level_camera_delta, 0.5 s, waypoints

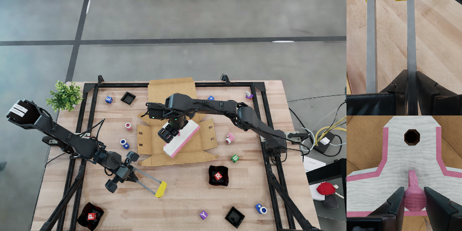R 15 922 365, 1 100 0, 67 -1 75, 20. L -168 968 157, 63 69 -36, -55 6 -83, 9. Camera 1041, 0 90 43, 100 0 0

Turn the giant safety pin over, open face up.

R499500507501396500488 L578479507489425484491
